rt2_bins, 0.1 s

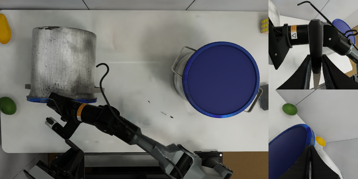R 299 290 266, 15 86 -50, 57 34 75, 0. L 184 182 419, 68 -52 -52, -21 -81 54, 17. Camera 407 33 1097, -8 -2 -100, -1 -100 2

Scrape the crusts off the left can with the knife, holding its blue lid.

0 128 128 128 128 128 128 255 145 137 140 118 126 140 255
